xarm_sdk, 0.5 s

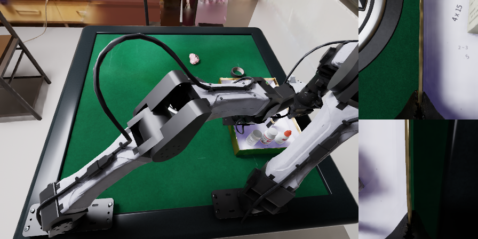R 270 -466 31, -1 0 -100, 0 -100 0, 3. L 280 -237 30, 53 2 -85, 0 -100 -3, 3. Camera -69 3 557, 54 -10 -84, -9 -99 7
right.set_servo_cartesian([270.3, -465.6, 31.2, 179.9, 0.3, -0.3])
right.set_gripper_position(29)
left.set_servo_cartesian([279.7, -237.2, 30.1, -178.1, -32.1, -1.0])
left.set_gripper_position(28)

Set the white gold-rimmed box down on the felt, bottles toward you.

right.set_servo_cartesian([270.3, -465.2, 31.3, 180.5, 0.5, -0.2])
right.set_gripper_position(400)
left.set_servo_cartesian([279.7, -237.0, 29.6, -177.9, -32.0, -1.0])
left.set_gripper_position(392)
